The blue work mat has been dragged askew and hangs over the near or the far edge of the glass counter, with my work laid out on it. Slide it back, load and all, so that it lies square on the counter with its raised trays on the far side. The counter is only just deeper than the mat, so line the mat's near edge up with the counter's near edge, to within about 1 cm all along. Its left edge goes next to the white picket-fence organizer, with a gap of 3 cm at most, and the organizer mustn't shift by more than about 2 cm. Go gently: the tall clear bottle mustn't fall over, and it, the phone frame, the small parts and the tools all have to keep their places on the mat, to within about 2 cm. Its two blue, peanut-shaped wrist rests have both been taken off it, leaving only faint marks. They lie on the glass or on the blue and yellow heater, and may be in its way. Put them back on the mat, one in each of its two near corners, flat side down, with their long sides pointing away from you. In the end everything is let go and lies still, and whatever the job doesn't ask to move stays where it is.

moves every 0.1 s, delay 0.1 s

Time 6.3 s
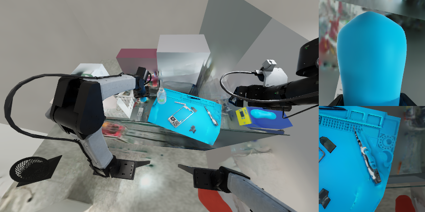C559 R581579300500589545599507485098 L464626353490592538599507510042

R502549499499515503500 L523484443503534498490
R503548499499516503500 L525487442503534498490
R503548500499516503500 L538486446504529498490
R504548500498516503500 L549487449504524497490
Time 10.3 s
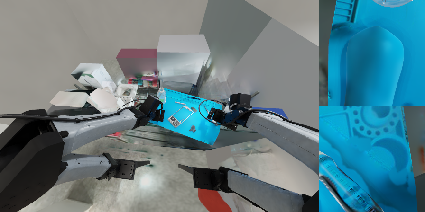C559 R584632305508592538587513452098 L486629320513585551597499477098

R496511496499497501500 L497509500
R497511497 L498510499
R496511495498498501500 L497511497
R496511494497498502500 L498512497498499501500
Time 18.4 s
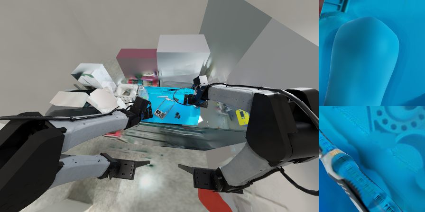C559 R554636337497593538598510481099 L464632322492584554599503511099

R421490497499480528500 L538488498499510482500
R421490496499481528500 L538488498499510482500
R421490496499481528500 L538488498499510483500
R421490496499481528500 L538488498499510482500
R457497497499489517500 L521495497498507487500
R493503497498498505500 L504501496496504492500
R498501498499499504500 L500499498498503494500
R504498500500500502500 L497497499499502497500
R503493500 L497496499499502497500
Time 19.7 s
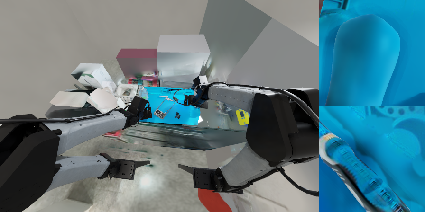C559 R554635333497595531598509481098 L463632321494585552599500510099

R536444504509523500473 L504470505503501498500
R552456496508532499487 L509459510505501497500
R559465491506537497500 L514450515507500496500
R560469489505538496500 L521447516508500496500
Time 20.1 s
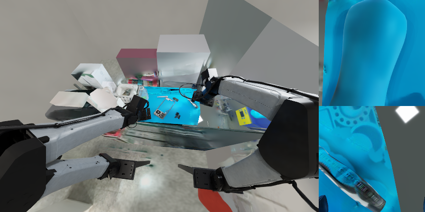C559 R563624332504594533592509463072 L463629318493588546600503510099

R561469488505539496500 L527447513509500496500
R562467489507539495500 L527448507509501497500
R563466489508539494500 L523448503510501497500
R564465487507538494500 L516449496511502498500
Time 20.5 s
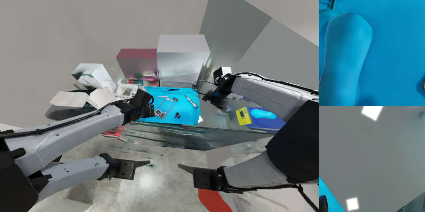C559 R581620326519595526573504431072 L470619317495588547600502506099

R565466485507537494500 L509451490512504499500
R567468484507534494500 L504454486513506499500
R568471482506532494500 L502456484513507500500
R569473480505530494500 L499464481511507501500
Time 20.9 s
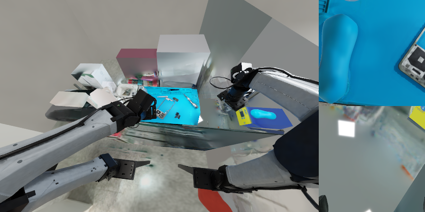C559 R600614321532593519544503410072 L474609311499585553600501500099

R570476480503529495500 L496471480509507503500
R570481478502527495500 L494476482508506503500
R570485478501526496500 L494479484507505503500
R562486478500523496500 L495481488507504503500
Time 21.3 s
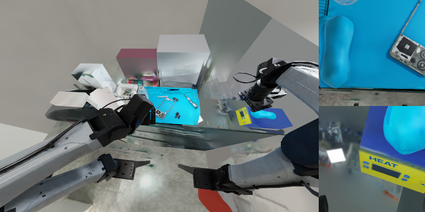C559 R621608315540591510516504401072 L474601304503581558600502492099

R556486481501520496500 L495484490506503502500
R541488486501515496500 L495486494505502502500
R531490489501511497500 L494488496505501501500
R519492492500507498500 L495490499504501501500
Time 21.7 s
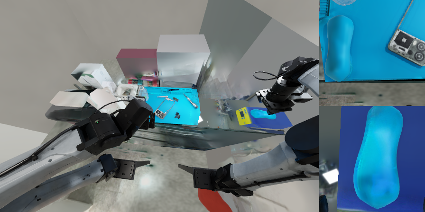C559 R637606311543590503497505400072 L474598301503580560599505488099

R512493494500505498500 L495491500504500500500
R509494495500504498500 L496492500503500501500
R509494496500503498500 L496492500503500501500
R509494496500503498500 L496492500503500500500
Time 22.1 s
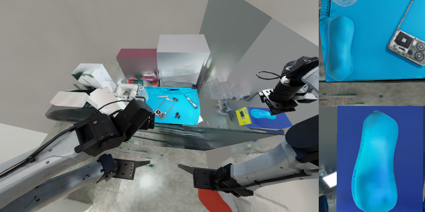C559 R639606310543590502495505400072 L474598300503580561599505488099

R508494496500503498500 L497492501503500500500
R507495496500503498500 L498495501
R505498497 L499498501
R503499499
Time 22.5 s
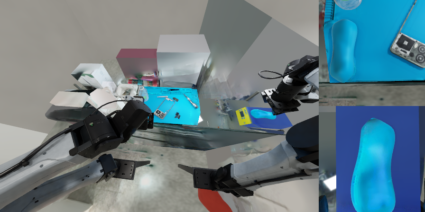C559 R640604309544590501493505400072 L473596300503578562599505489099

hold
hold
hold
hold
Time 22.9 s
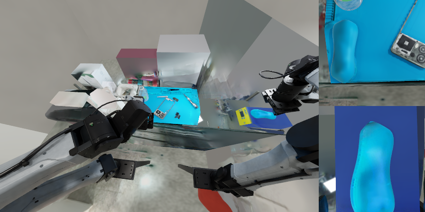C559 R641604309545589501492505400072 L473596300503578563599506488099

R503505500
R507510500
R515522499500501501500
R519533498499502501500
R513541497498501502500
R504544495496499503500
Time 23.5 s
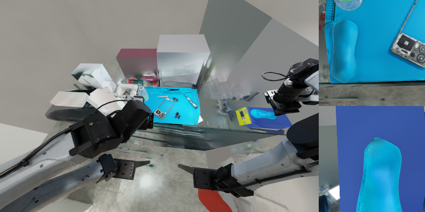C559 R648609310547588502488508401072 L473596300503578563599506488099

R496538495496497504500
R494532495496497503500
R494522495497497503500
R494516495497497503500
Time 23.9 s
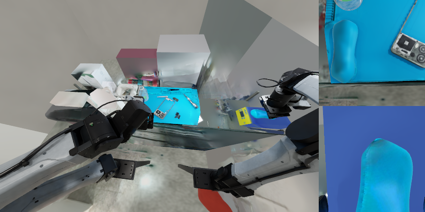C559 R649618310547588500487507401072 L473596300503578563599506488099

R494512495497497503500
R494511496497498503500
R494511496498498503500
R495511496498498502500
R495510496498498502500
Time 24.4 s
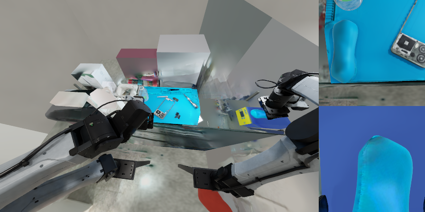C559 R649620309546589500487506401072 L473596300503578563599506488099

R497505498
R498501500
hold
hold
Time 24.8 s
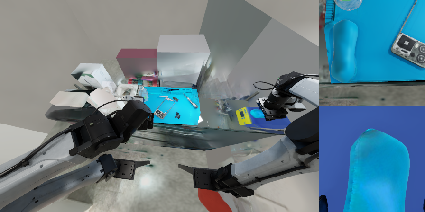C559 R648621308545589499488504401072 L473596300503578563599506488099

R499500501500499501460
R499500501500499501460
R499500500500500500460
R499500500500500500460
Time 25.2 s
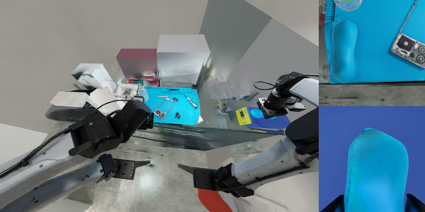C559 R648622309545589499489504401044 L473596300503578563599506488099

R499500500500500500460
R499500500500500500460
R499493500
R499487500
R491473502501496500490
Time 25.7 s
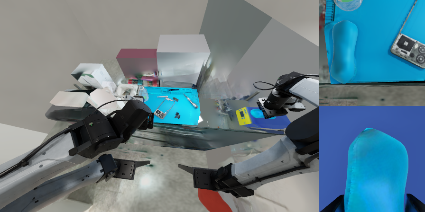C559 R648621308545590499489504401044 L473596300503578563599506488099

R483460505502491499490
R466463510503482498490
R451468515506474496490
R437480515505468497490
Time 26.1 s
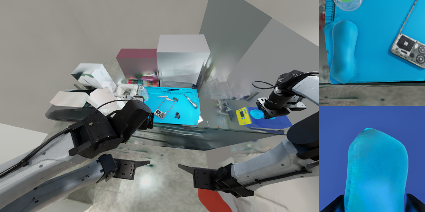C559 R640617307542591501499501400044 L473596300503578563599506488099

R434488513503466498490
R435492511502466498490
R435492511502466498490
R436492511503466498490
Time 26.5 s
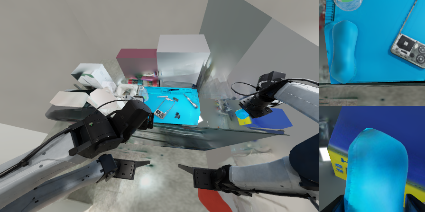C559 R618617309538591516533503406044 L473596300503578563599506488099

R436492512503466499490
R435493511503466499490
R435493512504466499490
R434494511504466499490
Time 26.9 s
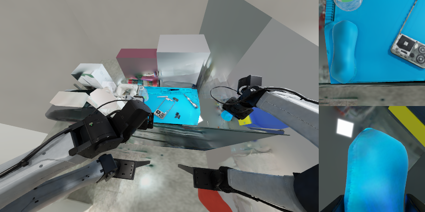C559 R596619311529591529564504424044 L473596300503578563599506488099

R434494511504467499490
R434494510504467500490
R434494510504467500490
R434495510504467500490
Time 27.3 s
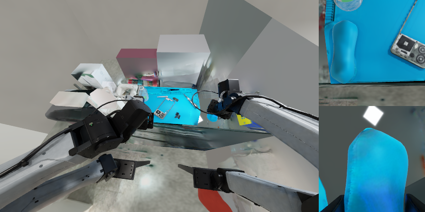C559 R575621313517591538587504452044 L473596300503578563599506488099

R432495510504467500490
R442507508503471501490
R451521506502476501490
R471533502500485500490
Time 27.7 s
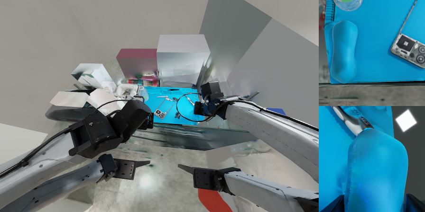C559 R555622316502589545598506483044 L473596300503578563599506488099

R484537498499491500490
R493527498499496500490
R494518499
R494507502
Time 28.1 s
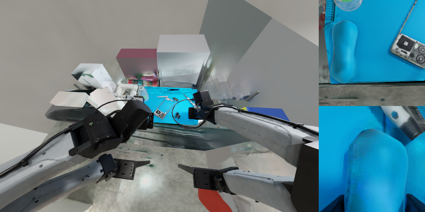C559 R551634315499590543599506492044 L473596300503578563599506488099

R494501503
R494499502
R494499502
R494498502
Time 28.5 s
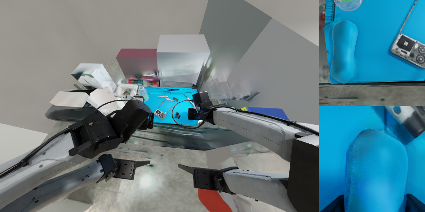C559 R551635315499590543600505492044 L473596300503578563599506488099

R495499502
R496499502
R497499501
R498499501
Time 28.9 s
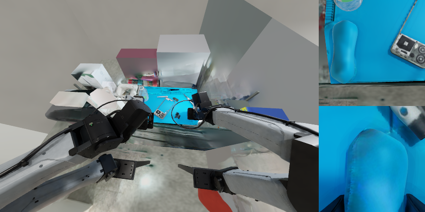C559 R550635315498590543600506493044 L473596300503578563599506488099

R499499501
hold
hold
R500498501
R500499501
hold
R500499501
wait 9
R500499501501500500516
R500499501501500500516
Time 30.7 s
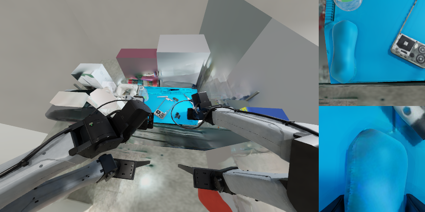C559 R550635315498590544600506493045 L473596300503578563599506488099

R500499500500500500514
hold
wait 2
R501493500
R501487500
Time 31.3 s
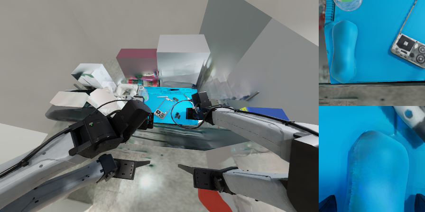C559 R550635315497590543600506493059 L473596300503578563599506488099

R499467501501500500539
R497448501503500501539
R490430494505501501519
R485423484505501502500
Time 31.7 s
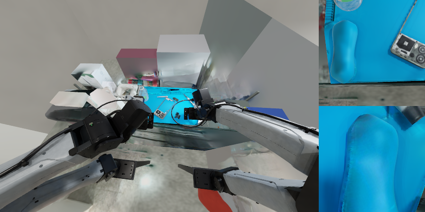C559 R550628311498593537600504494097 L473596300503578563599506488099

R485431479504503502500
R488438481505505502500
R493455488505506501500
R497467493505506501500
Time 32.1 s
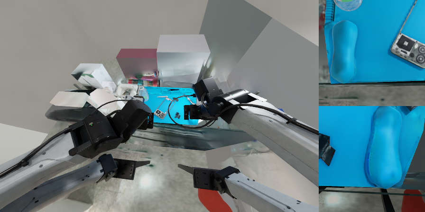C559 R544607302496593536600505497097 L473596300503578563599506488099

R501480499504506500500
R502487502504505500500
R503490504504504499500
R503491503504503499500
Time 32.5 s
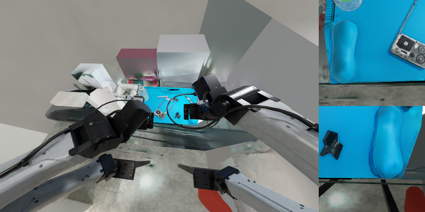C559 R543603300496593536600506494097 L473596300503578563599506488099

R503491503504503499500
R504491503503503500500
R503492503503503500500
R502494502
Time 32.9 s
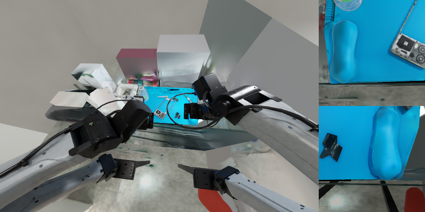C559 R543602301497592538600506493097 L473596300503578563599506488099

R502498501
hold
hold
hold
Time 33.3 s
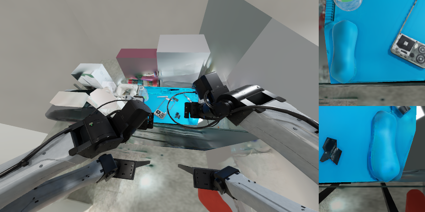C559 R543601301498592540599506491097 L473596300503578563599506488099

hold
hold
hold
hold
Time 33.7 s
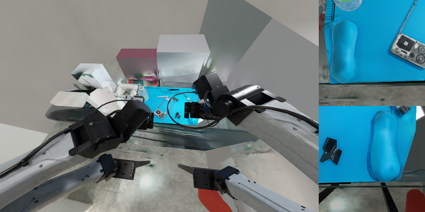C559 R543601301498592540599506491097 L473596300503578563599506488099

hold
hold
hold
hold
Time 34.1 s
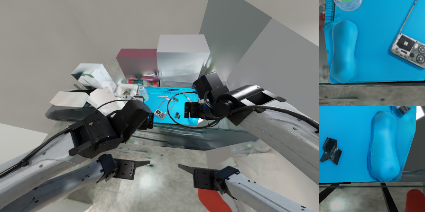C559 R543601301498592540599506491097 L473596300503578563599506488099

hold
hold
hold
hold
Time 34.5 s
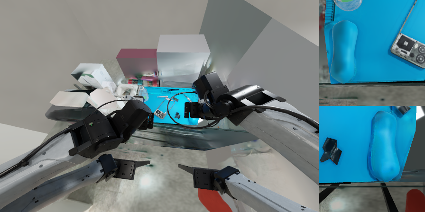C559 R543601301498592540599506491097 L473596300503578563599506488099

done
